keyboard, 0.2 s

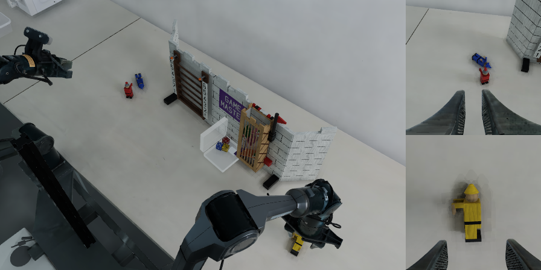R 251 934 374, 1 100 0, 85 -1 -53, 53. L -406 720 816, 39 58 72, 88 0 -48, 17. Camera 1010, -1 79 61, 100 1 0

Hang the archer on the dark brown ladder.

R> x1
